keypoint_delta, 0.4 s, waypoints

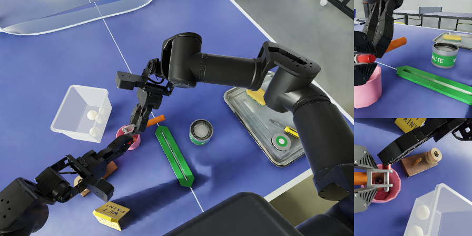R -154 659 276, -43 79 -44, -38 28 88, 33. L -172 649 226, 52 45 72, -23 89 -40, 15. Camera 756, 0 90 43, 100 0 0

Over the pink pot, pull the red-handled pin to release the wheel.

R500500500488510529513492471 L497504509501486508495514496
